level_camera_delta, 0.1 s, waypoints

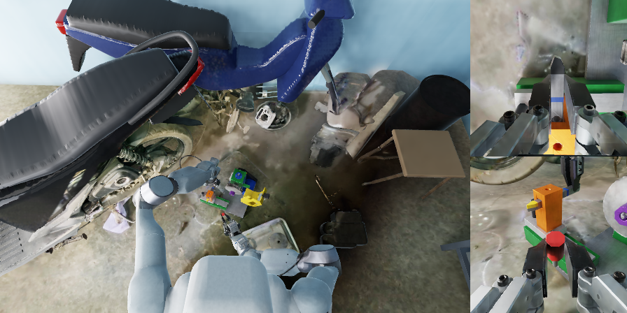R -53 1416 343, -49 31 82, 86 0 51, 16. L -109 1433 518, 5 99 12, 93 0 -37, 12. Camera 1557, 1 90 44, 100 -1 0

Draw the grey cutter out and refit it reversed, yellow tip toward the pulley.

R499500500500500500484 L505500513501500501488
